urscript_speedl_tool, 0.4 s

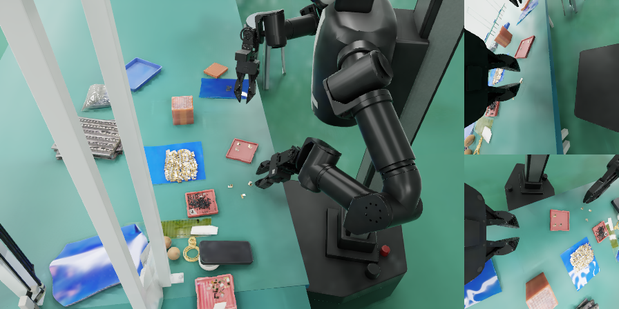R 43 995 1237, -12 93 -35, -95 0 32, 24. L 85 1048 876, -47 80 36, -16 32 -93, 31. Camera 1083, 0 73 69, 100 0 0

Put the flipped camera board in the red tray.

speedl(in_tool([0.000, 0.000, 0.000, 0.00, 0.00, 0.00]), a=5) # right
rq_move(186) # right
speedl(in_tool([-0.011, -0.002, 0.006, -0.08, 0.70, -1.29]), a=5) # left
rq_move(169) # left
